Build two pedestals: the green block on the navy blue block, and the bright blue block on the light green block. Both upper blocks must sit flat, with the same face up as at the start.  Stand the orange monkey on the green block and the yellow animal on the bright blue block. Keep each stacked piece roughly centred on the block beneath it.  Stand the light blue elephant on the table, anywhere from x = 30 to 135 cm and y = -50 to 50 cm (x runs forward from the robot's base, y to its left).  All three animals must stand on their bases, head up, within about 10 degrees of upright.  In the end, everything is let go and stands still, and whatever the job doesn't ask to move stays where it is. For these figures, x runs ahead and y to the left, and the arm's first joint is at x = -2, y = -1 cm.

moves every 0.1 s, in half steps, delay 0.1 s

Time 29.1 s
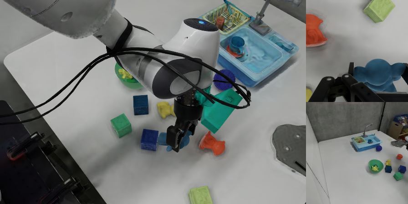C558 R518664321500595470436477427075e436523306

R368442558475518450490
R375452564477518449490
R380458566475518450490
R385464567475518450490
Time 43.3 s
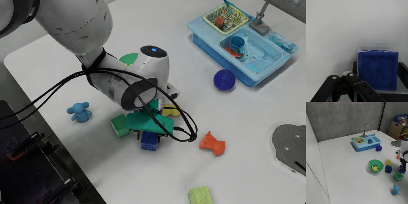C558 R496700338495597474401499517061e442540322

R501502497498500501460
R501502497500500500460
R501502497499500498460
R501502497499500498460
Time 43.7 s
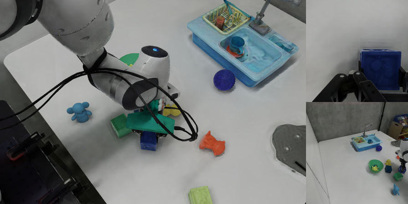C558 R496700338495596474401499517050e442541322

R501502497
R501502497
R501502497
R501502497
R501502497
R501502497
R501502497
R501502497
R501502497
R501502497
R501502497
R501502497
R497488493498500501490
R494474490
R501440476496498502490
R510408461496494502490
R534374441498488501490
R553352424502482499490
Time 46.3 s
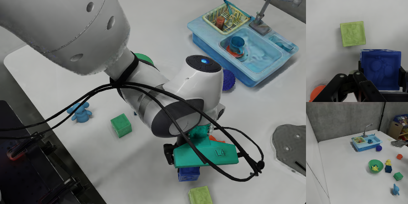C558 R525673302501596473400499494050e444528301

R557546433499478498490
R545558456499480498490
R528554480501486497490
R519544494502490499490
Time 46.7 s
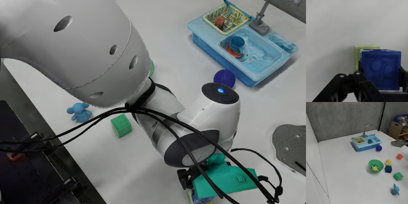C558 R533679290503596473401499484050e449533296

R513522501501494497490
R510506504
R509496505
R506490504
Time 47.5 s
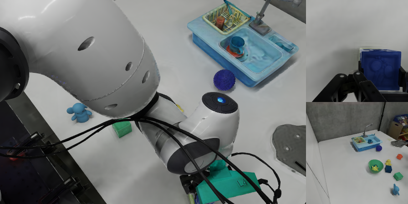C558 R535684289505596473402499481050e453537297

R496494502
R496494500
R496494500
R496494500
R496494500
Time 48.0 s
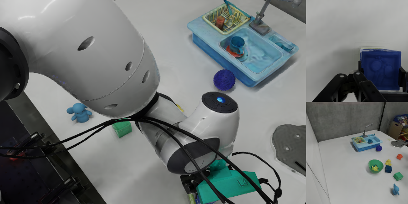C558 R536684290505596474402500480050e453537297

R493496499
R493498499
R493500499
R495500498
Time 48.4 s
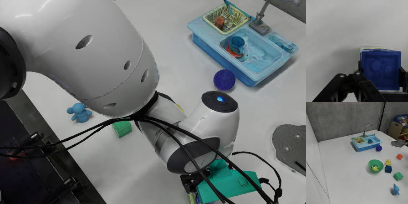C558 R535684290505596474402500480050e452536296

hold
hold
hold
hold
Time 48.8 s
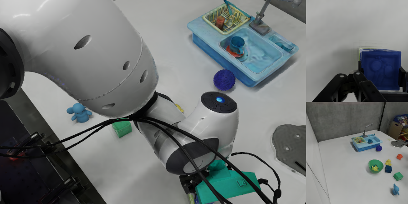C558 R535684289505596474402500481050e452536296

hold
R501508502
R501516502
R501518502
R501520502
R503518501
R504516500
R506516500
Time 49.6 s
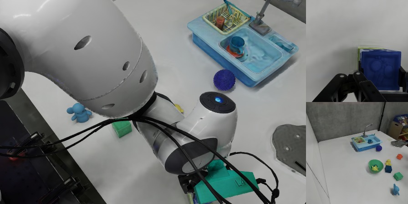C558 R534684290505596474402499480050e452536296

R508516499
R508514499
R508514499
R508512499
R508508499
R509502501
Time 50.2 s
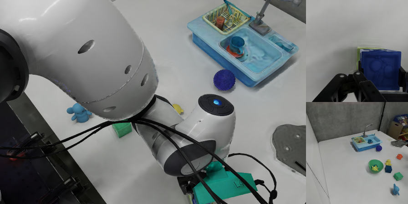C558 R534686290505597474402500480050e453537296

R509500501
R509498501500502500538
R506500500500502500538
R501500497500502500538
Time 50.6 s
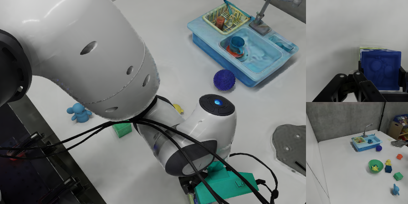C558 R535686290506597474402500480053e453538296

R495500498498502501531
R494500500499502503521
R494500500499500503513
R496498500
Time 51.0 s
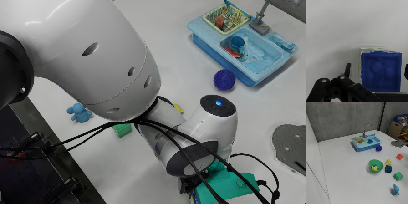C558 R535686290506596474402501481086e453538296

R496498500
R496498502
hold
hold
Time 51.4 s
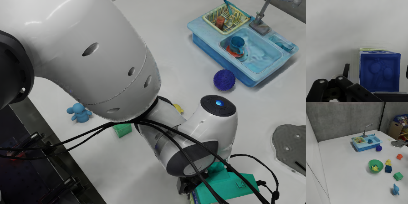C558 R535686289505596474402500481088e453538296

hold
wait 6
R493484503
R488472507
R482440525500496504500
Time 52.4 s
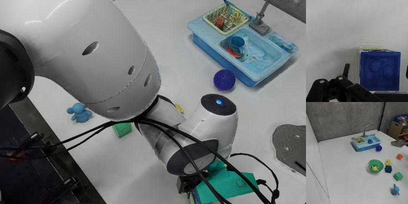C558 R535686290505596474402499481088e453538297

R474414541502492506500
R477412561506472510500
R480422573512454514500
R479450591514440518500
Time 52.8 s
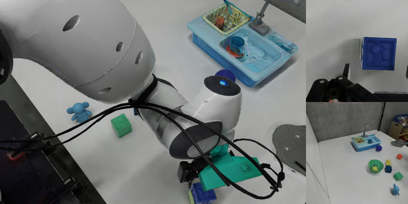C558 R535677297504597475404497474088e450533297

R478476604517432521500
R477500619518430523500
R480514631518432523500
R484522641518434523500
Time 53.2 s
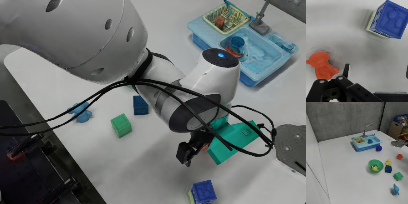C558 R532672314501598482419490443088e448530296

R491532646518434523500
R494542649516434524500
R497548650516434524500
R498554648518434523500
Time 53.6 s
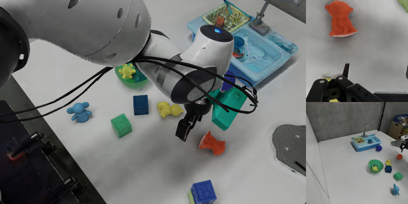C558 R528674336495599487444487418088e450535298

R501556644518434523500
R501560634519432525500
R501562625519432525500
R505562602516434524500
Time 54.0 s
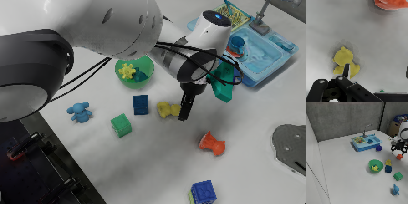C558 R525679357487599492477489403088e455545303

R506560584515438520500
R508558562513448516500
R508558546512456513500
R509552529510468509500
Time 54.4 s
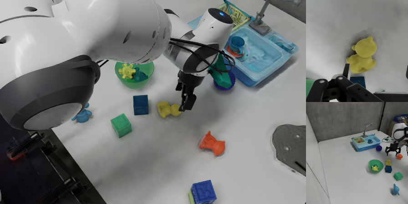C558 R523686368479597493507494400088e459557307

R508548520507478506500
R510536513505488502500
R509524511503492501500
R508514510503494501500
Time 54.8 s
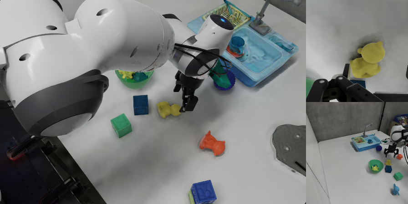C558 R523691370476597493516497401088e461564308

R508510510
R506510509
R506510509
R503512507
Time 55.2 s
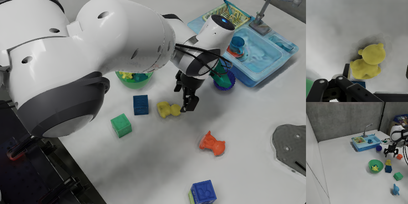C558 R523691371476597493517498402088e461565309

R502510504
R501506502
hold
hold
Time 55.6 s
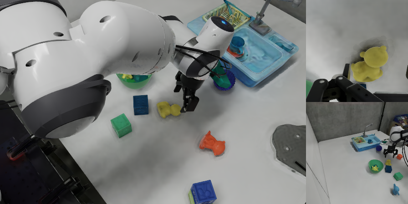C558 R523693372476597494519498402088e461567309

R502496499
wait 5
R495514498
R490530497499502498500
R484550493499504498500
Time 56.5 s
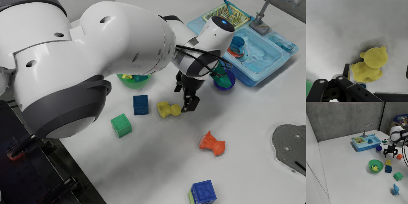C558 R524693372476597494519498402088e461567309

R481568490498506496500
R484568493498506496500
R490562496498506494500
R496542500500506494500
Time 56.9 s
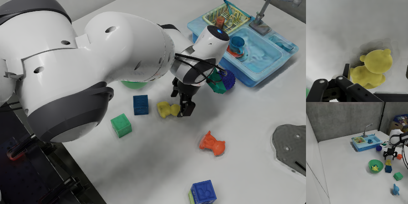C558 R521701371474596493519498402088e462571309

R503526503500506494500e504512494
R505512502500506494500e502506495
R506506504500506496500
R507504506503508497500
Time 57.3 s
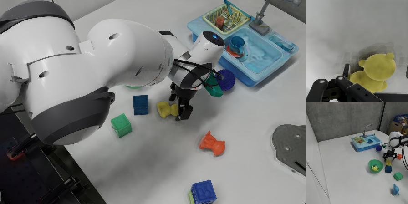C558 R520704370475597492520497402088e462573309

R507506506503508497500
R506506504503508497500
R504506505503506497500
R502506504501504497460
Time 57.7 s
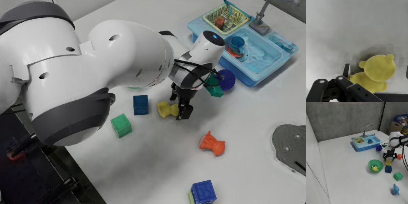C558 R520704370476597493518497402088e462573309

R499504503502502499460
R496502502500500500460
R496500502500500500460
R497498499500500500460
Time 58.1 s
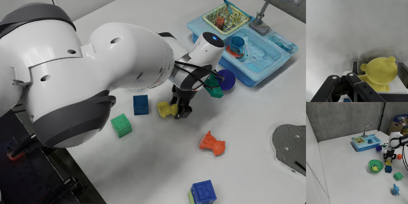C558 R521705371477597494517498401060e462574309

R497498499500500500460
R498498496500500500460
R497498497500500500460
R497498497500500500460
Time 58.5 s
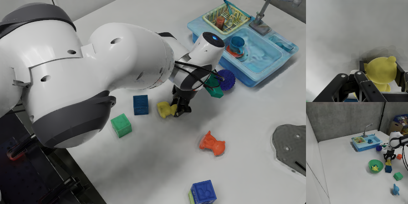C558 R521705371477597494516498401047e462574309

R497498497498500501460
R497498497
R497498497
R497498497
R497498497
R497498497
R497498497
R497498497
R497498497
R497498497
R497498497
R497498497
R497500497
R497500497
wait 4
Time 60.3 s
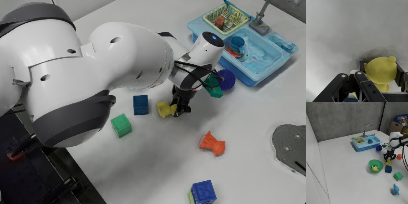C558 R520705371477597494516497401047e462573309

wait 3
R497486497
R490472497501500502490
R501438487497506493490
R514406477496512484490
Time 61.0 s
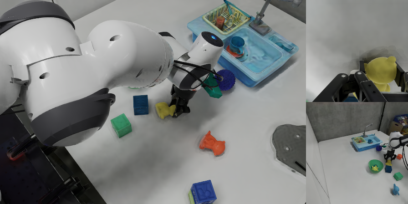C558 R519704370476597492516496401046e462571309

R521374461490520470490
R519356451484526457490
R513356432478532446490
R508360419474536442490
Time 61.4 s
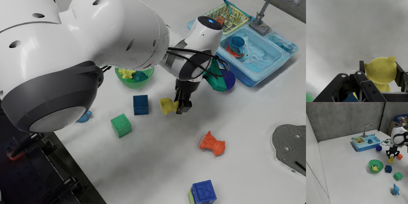C558 R523689365487598488504488401046e458556307

R503372408474536442490
R503382402476536441490
R506394394478536440490
R509404390478534440490
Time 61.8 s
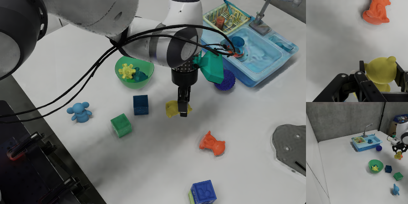C558 R526671349511595471478474406046e447535308

R509418390480534441490
R512428391480532441490
R512444391480532441490
R514454391478532442490
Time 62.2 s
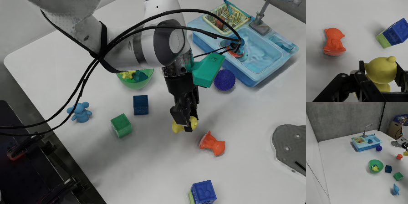C558 R528658328530583453450471418046e437525309

R516466392476534441490
R520474395474534442490
R522488405473536440490
R526500411471536439490
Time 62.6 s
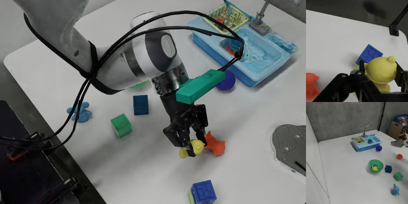C558 R529652307539565434426479436046e433523311

R530520425471534439490
R533534439468534437490
R541542462470530443490
R546548481470526447490
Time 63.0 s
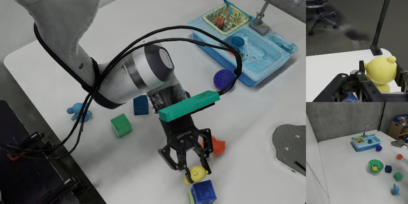C558 R528651290537542417410495457046e435529317

R544554497476520456490
R539558506480518463490
R536560513485510474490
R532558519491506482490
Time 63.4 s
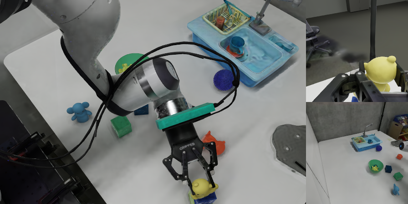C558 R530654284532523408405511470046e441541325

R529548523494500491490
R525536524
R523528525
R520524527
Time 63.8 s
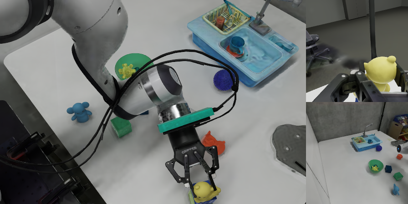C558 R531658284531518407405515472046e443548328

R517524526
R514526524
R513526521
R509522516
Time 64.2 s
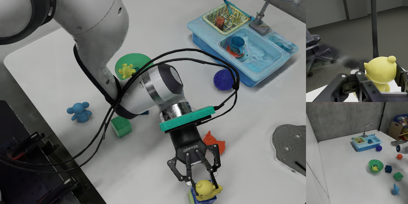C558 R533659285532518407406516471046e443550328

R506514510
R502506504
hold
R499496498
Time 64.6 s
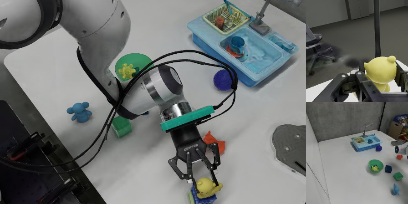C558 R534662287533517407406515470046e444553329

R498496496
R497496497
R497498497
R497498497
R497496499
R498496501
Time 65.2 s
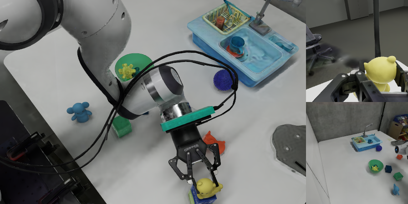C558 R534662287532517407406515470046e444553329

R498494501
R498496501
R497496499
R497498499
